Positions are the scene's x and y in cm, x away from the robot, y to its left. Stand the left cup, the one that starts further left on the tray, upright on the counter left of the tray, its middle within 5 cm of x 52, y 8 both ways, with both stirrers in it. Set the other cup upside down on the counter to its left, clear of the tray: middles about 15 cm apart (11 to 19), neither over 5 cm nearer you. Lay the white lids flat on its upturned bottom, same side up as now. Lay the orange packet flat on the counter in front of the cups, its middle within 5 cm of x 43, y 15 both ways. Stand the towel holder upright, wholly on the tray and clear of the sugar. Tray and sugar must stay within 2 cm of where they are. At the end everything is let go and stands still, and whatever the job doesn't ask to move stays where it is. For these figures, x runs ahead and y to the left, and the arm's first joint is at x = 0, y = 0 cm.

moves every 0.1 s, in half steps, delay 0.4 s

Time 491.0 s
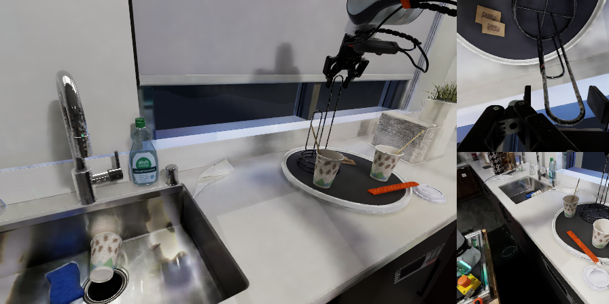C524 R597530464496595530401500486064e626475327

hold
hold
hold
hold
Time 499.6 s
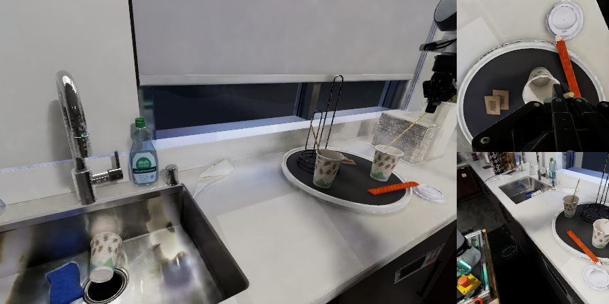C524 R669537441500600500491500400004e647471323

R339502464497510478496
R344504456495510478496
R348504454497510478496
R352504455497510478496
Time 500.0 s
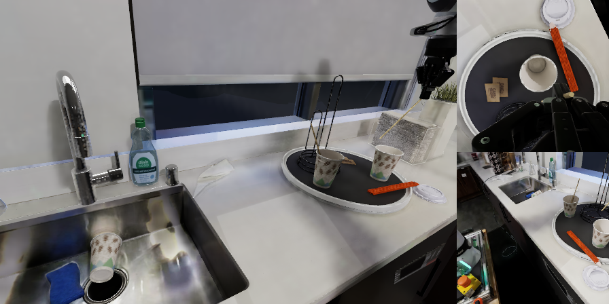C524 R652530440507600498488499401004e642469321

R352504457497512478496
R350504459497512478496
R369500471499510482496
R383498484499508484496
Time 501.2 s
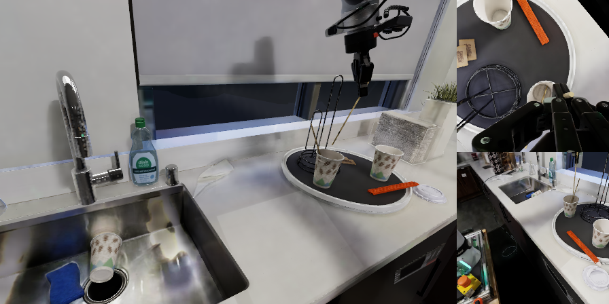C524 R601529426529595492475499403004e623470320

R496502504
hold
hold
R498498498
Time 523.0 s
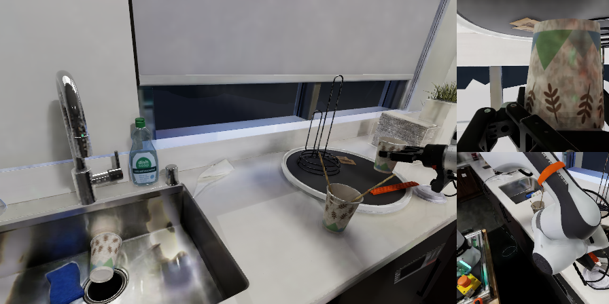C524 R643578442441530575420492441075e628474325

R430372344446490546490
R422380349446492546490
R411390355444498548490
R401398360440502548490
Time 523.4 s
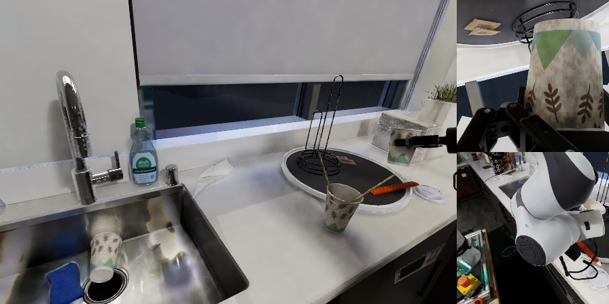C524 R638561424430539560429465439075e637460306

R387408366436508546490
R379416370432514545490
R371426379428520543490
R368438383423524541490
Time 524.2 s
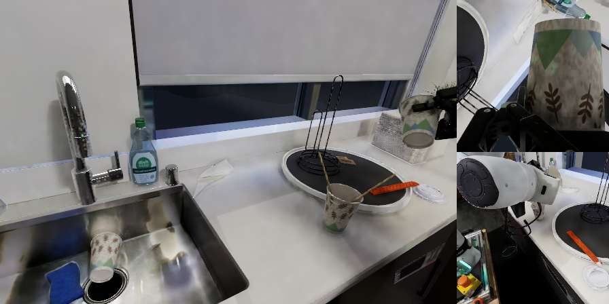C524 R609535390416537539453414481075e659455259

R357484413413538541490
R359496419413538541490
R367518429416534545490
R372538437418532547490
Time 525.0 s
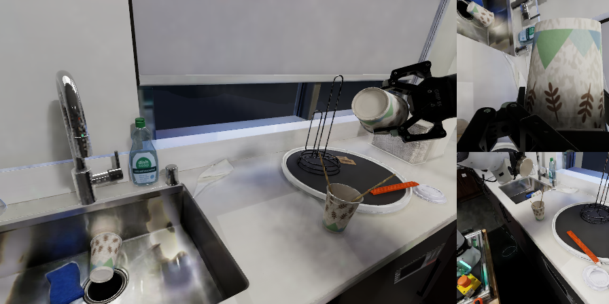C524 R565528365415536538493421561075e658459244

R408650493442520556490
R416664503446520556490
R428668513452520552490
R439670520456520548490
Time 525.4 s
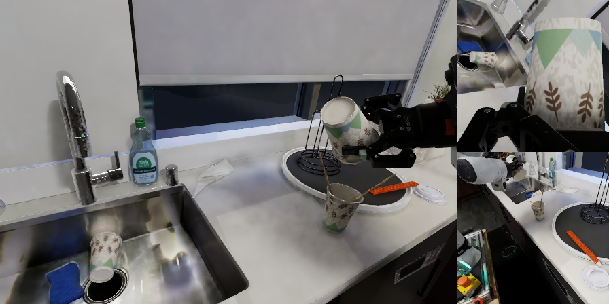C524 R550540358411526537520448583075e652455256

R449660526463518539490
R457648532469516533490
R467630539477514527490
R475614541481512521490
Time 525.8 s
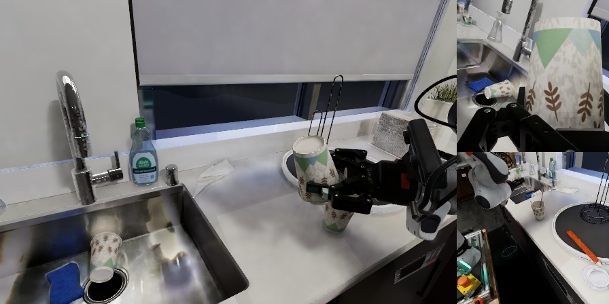C524 R538561355409509540537478590075e633453279

R485598541485510515490
R493582540488508510490e447576594
R499568540492506510490e467566583
R505560540494506508490
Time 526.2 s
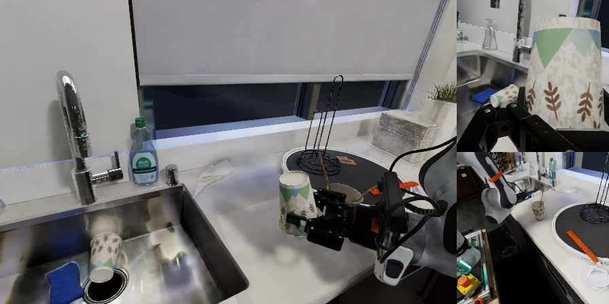C524 R535580357411502545545493589075e614462301

R505550534496504508490
R503544524498502506490
R499534514498500506490
R496528510e502536544
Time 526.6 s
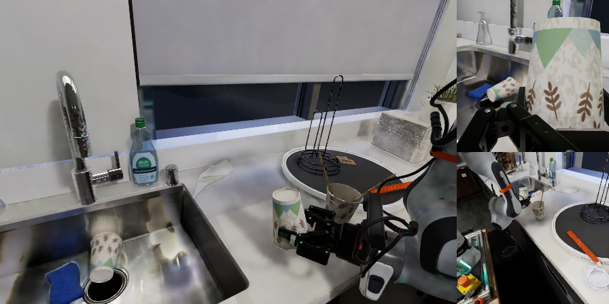C524 R535591361412502547547498588075e606470312

R498520508e509528540
R500514510
R502510510
R500506508
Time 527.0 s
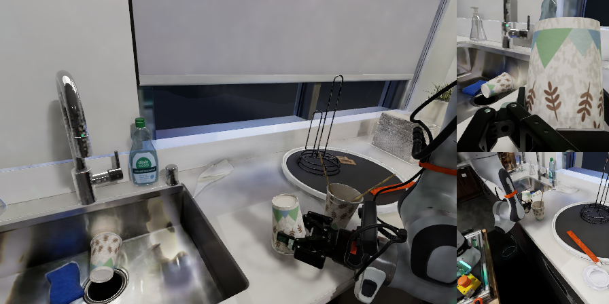C524 R535597362412502548548498588075e605475318

R498504504
R498502504e513514522
R498504506500500504514e517512523
R500504506500502504513
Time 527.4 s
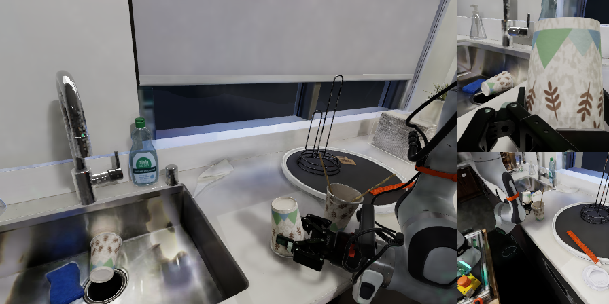C524 R535598363412502548548499588075e606477321

R500504508500502502513
R500506508500502500507
R498508506
R498508506
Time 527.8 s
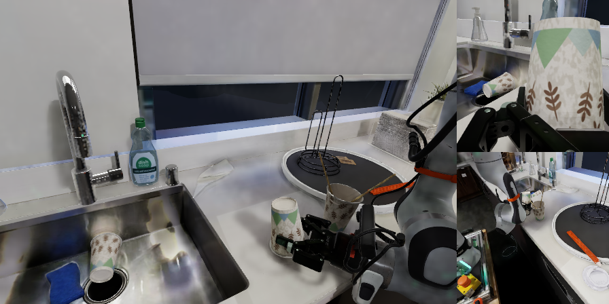C524 R535598363412500548548500588081e608478322

R498508506
R498508506
R498508506
R498508506
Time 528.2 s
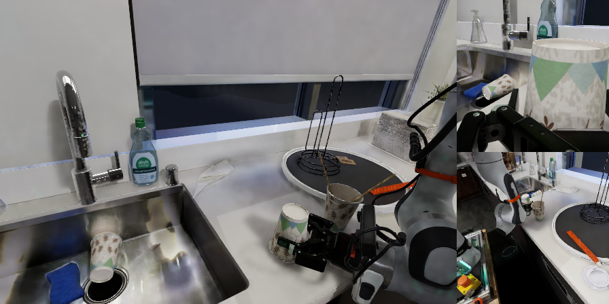C524 R535597363412500548548501588088e609477323

R498508506
R498508506
R498508506
R498508506
R498508506
R504494502
R510482500500500496500
R524450491498498492500
R537418483496496488500
R551386474493494484500
R561362464491492482500
R569342459489486480500
R572330455487484478500
R581328463487482474500
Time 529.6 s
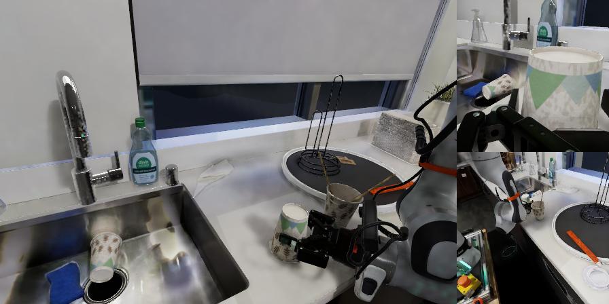C524 R537592363412503547547499589088e613471316

R585328471487480470500
R598356492489482466494
R607384514491484464494
R620430546491486460487
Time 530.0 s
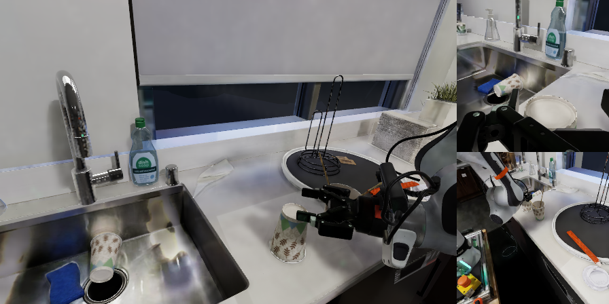C524 R542573361408514536536498593088e626457293

R625466573490486456492
R626494597492486454485
R624510612492486454492
R618520618492486454485
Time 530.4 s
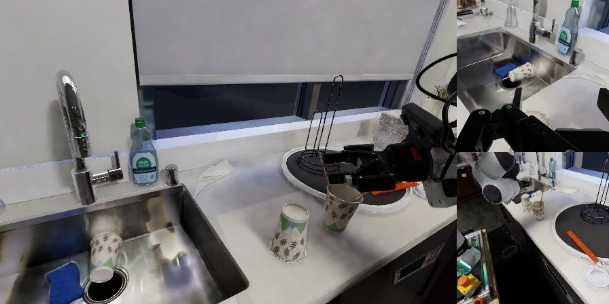C524 R556554363408533522522495597080e639451269

R612524618490484454492
R610530616490482454485
R610534614490482454492
R612540608492482454491
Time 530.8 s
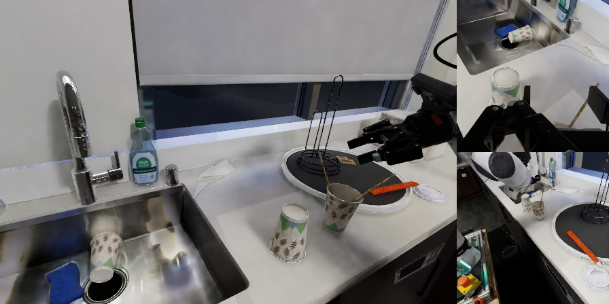C524 R577553377418556514510490599064e640452270

R614544602492484454500
R614552596494484454500
R613556592496484456500
R613564584498484454500
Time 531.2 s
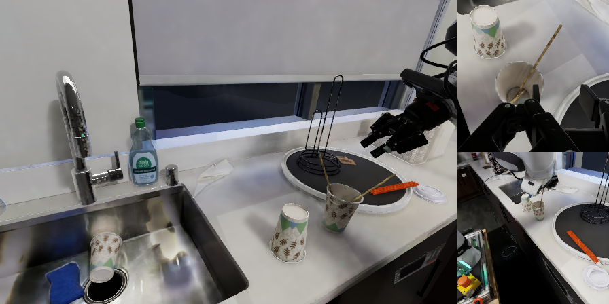C524 R596558393436576506497490599048e638453284

R615570582500484454500
R617574580502486452500
R617578582504486452500
R613576578506488454500
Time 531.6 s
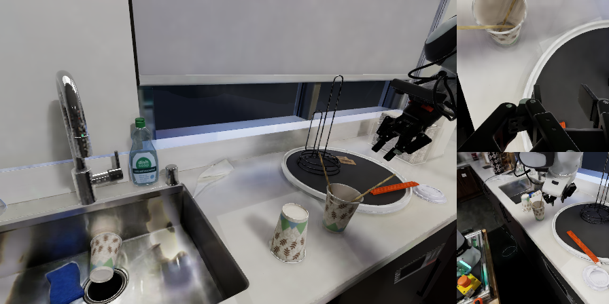C524 R616568405457590499484493598046e637456298

R609572578508488454500
R580554565507492464500
R554536552507494472500
R521512539505498484500
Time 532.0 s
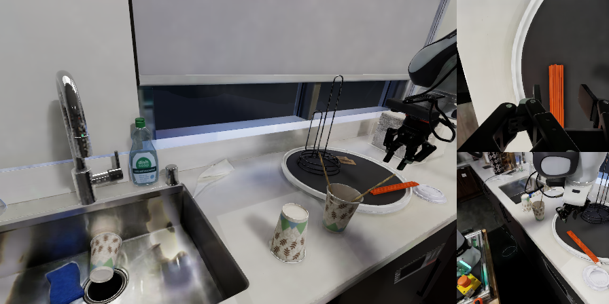C524 R636582415482598497472498596046e637462311

R503494528506502492500
R493482520504504496500e500498498
R491478514504504498500
R488480512504504500500
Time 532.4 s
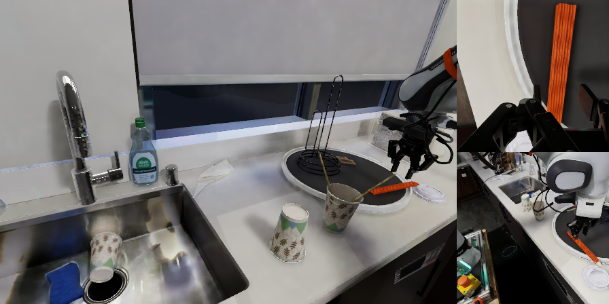C524 R649592421499600498466502594046e636467319

R488482508504504502500
R490484506
R492486502
R496490498
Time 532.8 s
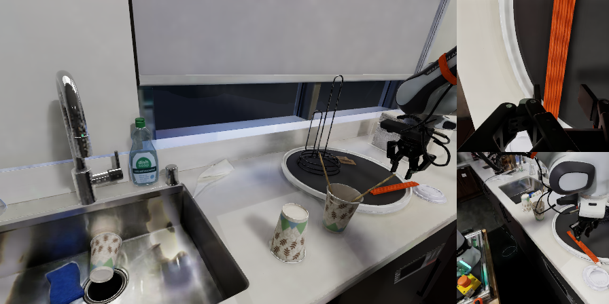C524 R649592423501600498466502594046e636468320

R498492496
R500496496
R500500494
R500502492
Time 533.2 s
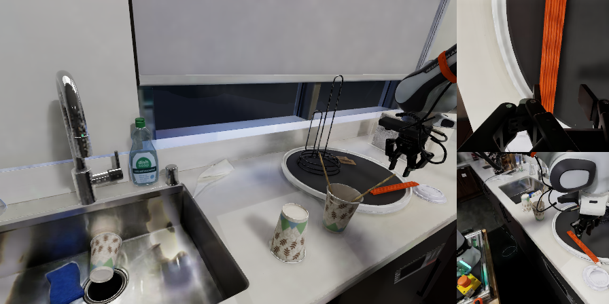C524 R648590424500600500467500594046e636468320

R498502492
R498502492
R498502494
R500500496
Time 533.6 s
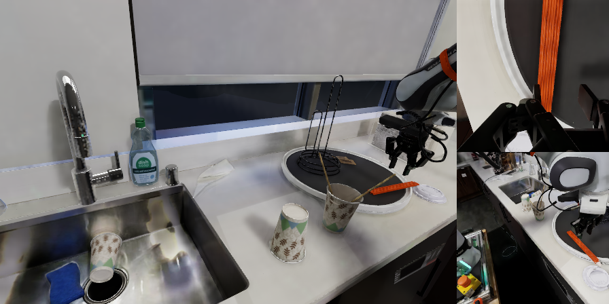C524 R648590424500600500468500595046e636468320

hold
hold
hold
hold
hold
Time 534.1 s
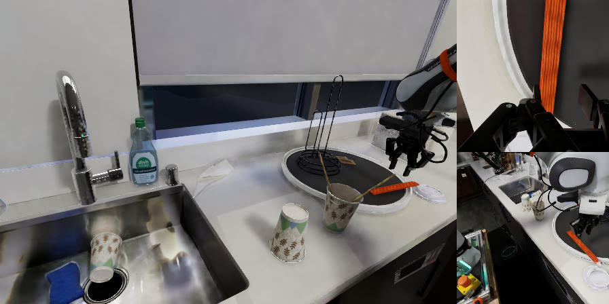C524 R648590424500600500467500595046e636468320

hold
R500518500
R500536498500502500500
R500560500
R500580504
R500582508
R498574512
R499558514
R499544516
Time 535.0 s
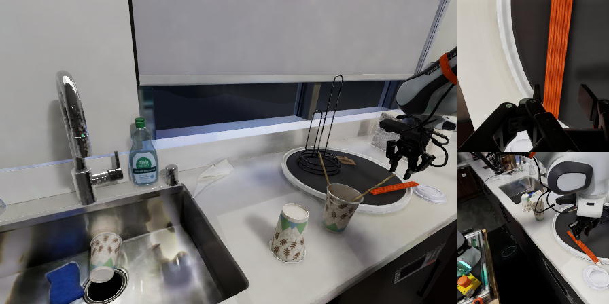C524 R648594422500600499468501595046e636469321

R499528516502502502493
R497518516502502502493
R497512516502502502489
R497510516502502502494
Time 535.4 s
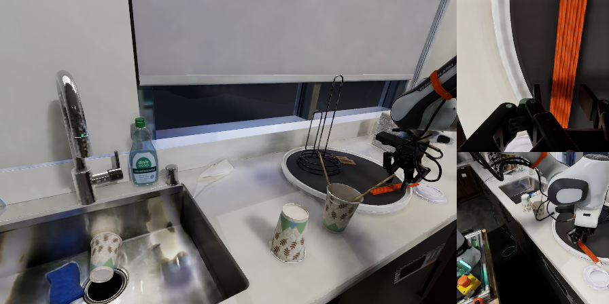C524 R648603421501600499468501595046e635471324

R497510516502502502487
R497510516502502502492
R499510514502502502475
R499510514502500500481
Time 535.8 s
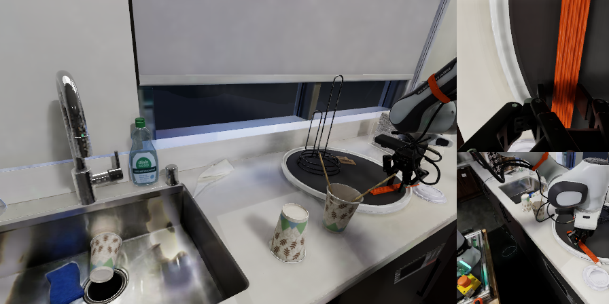C524 R648604421501600499468502595033e635472325

R498506512502500500476
R498502510500500500477
R498478506500500500477
R498452504
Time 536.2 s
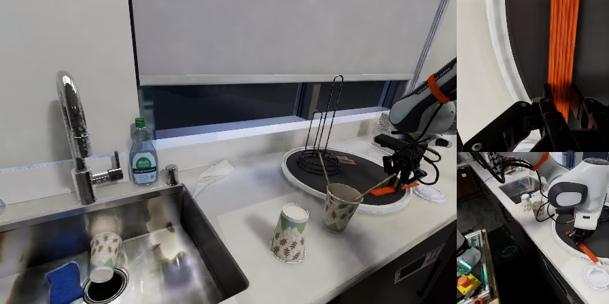C524 R648604422500600500469500595023e635472325

R498436500
R500426492
R499438486
R501454480
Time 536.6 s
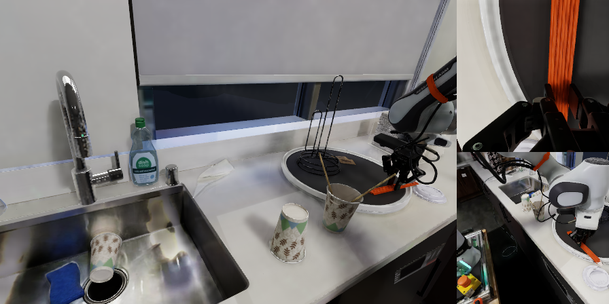C524 R648604424500600501469499595022e635472325

R505470478
R505480478
R505482478
R505482478
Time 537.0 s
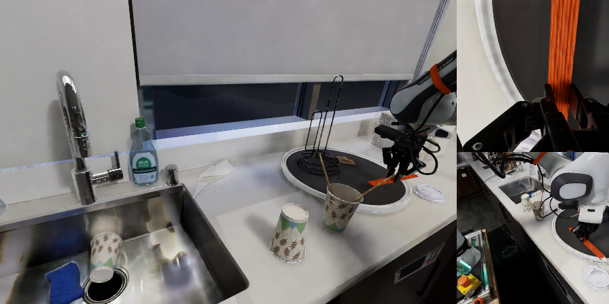C524 R647597426499600502469498595022e636471324

R505482482
R505486486
R504492490
R500498492
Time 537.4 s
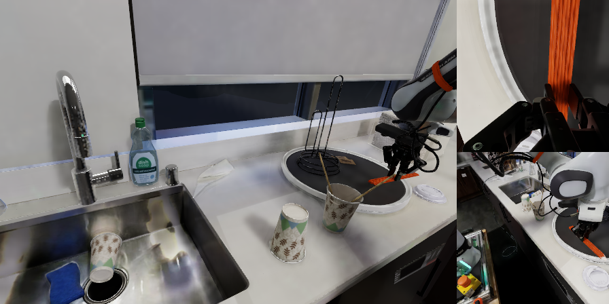C524 R647596425499600501469499595022e636470323

R500504492
R500504496
hold
hold
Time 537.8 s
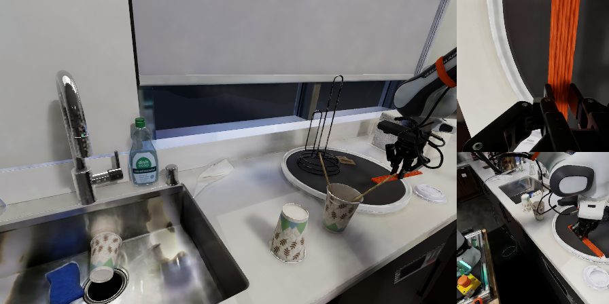C524 R648594424500600500469500595022e636469321

hold
hold
hold
hold
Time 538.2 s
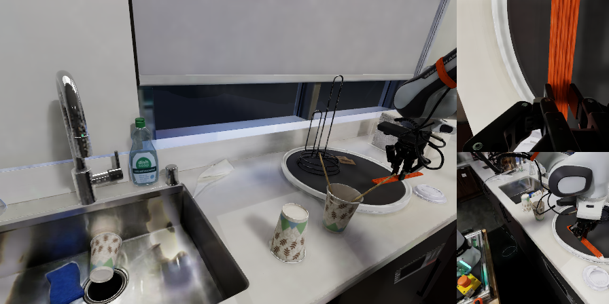C524 R648594423500600500469501595022e635469321

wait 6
R493496484
R487490468
R469476425
R456460388
R443444354
R438434334
R435430322
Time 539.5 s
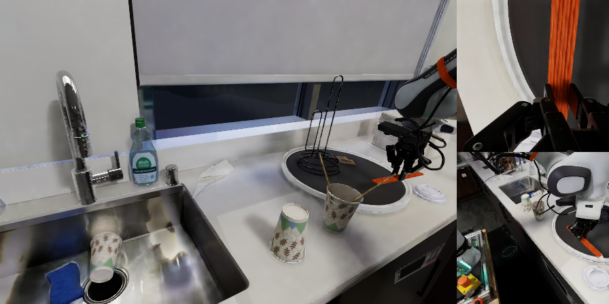C524 R647594420500600500469501595022e635466317

R437430318
R437434318
R437434318
R435436320
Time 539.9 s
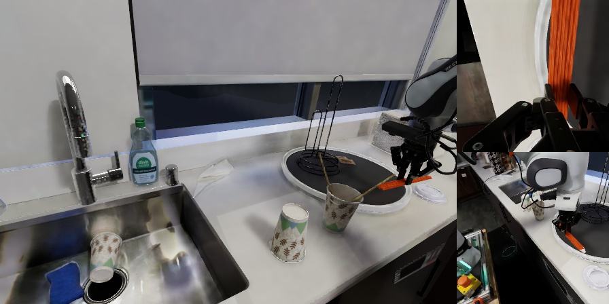C524 R638587401501600499469502595022e636458301

R435436322
R426444335502496502490
R418454349502494500490
R397472370502490500490
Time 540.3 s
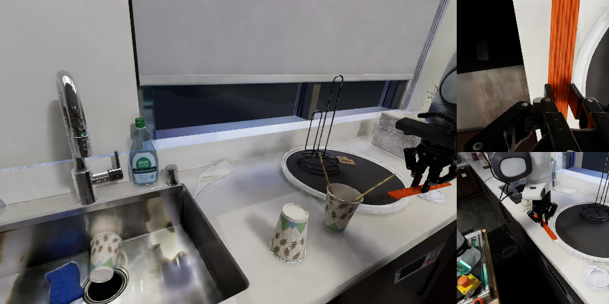C524 R628579377501600499469501595022e641452277

R380488386500488500490
R363508409498484502490
R353526427496482502490
R358550455496486502490
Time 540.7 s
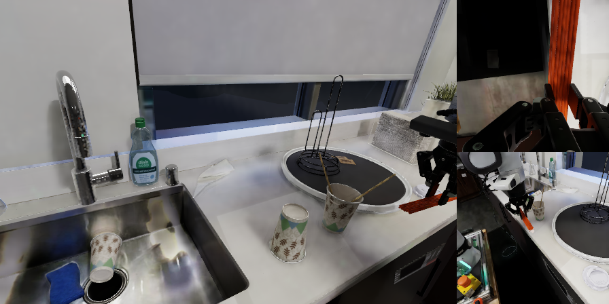C524 R616572355501600501465500594022e646453255

R363574479496488502490
R376606507494494502490
R383630524492496502490
R391642540490500500490
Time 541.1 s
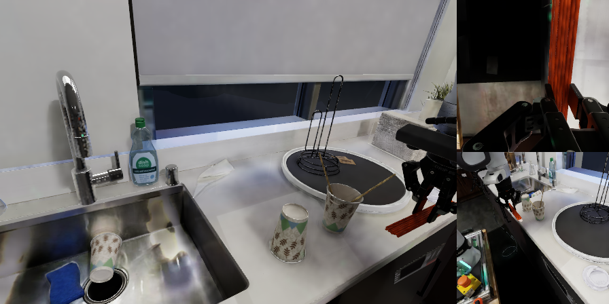C524 R595574343501600502456498590022e646454251

R396646550490502500490
R416630553490502498490
R434612554492502500490
R454584548494502500490
